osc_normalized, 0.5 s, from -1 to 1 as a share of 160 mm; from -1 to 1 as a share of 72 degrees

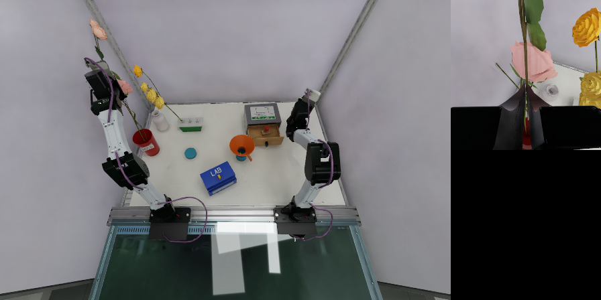R 511 -407 246, 77 -64 3, 64 77 2, 16. L 480 517 381, 87 37 -33, 39 -92 -1, 4. Camera -170 0 962, 50 3 -87, 0 -100 -3

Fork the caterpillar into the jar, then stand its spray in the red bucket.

[0.005, 0.000, 0.001, 0.000, 0.000, 0.000, 1.00, -0.027, -0.003, -0.053, -0.001, 0.021, -0.004, 1.00]
